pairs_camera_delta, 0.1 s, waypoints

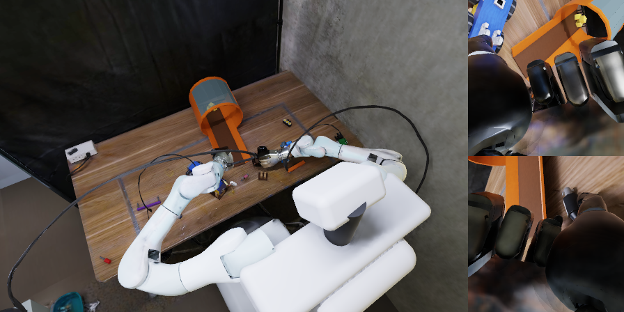R 126 1 1470, -36 -6 93, 85 -44 30, 32, tips 34 -136 244, 36 -178 244, 32 -137 143, 51 -142 133, 63 -143 118. L -80 42 1172, -53 10 85, 58 -68 44, 60, tips -48 131 237, -49 202 237, -17 148 143, 1 156 132, 19 160 122. Camera 1249, 0 -55 -83

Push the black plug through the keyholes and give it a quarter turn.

R: position x=-3 y=-1 z=+8 rotation rx=+0.0 ry=+0.5 rz=+0.3 grip=-3 thumb thumb_x=+0 thumb_y=-1 thumb_z=+0 index index_x=+0 index_y=+2 index_z=-1 | L: position x=+0 y=+0 z=+0 rotation rx=-0.1 ry=-0.2 rz=+0.0 grip=+3 thumb thumb_x=+0 thumb_y=+0 thumb_z=+0 index index_x=+0 index_y=+0 index_z=+0 little little_x=+0 little_y=+0 little_z=+0
